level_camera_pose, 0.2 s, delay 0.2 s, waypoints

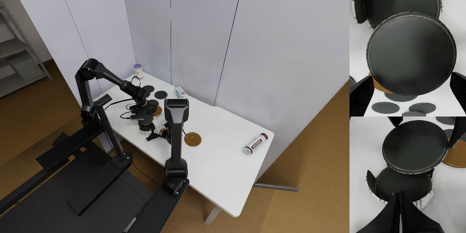R -141 842 657, -63 49 61, 70 0 72, 0. L -187 804 757, -1 95 31, -100 0 -4, 97. Camera 890, 0 74 67, 100 0 0
R465710414437549561570500572000 L453701439499595531400500496097

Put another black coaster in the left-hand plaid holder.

L455701439498593536400500497080
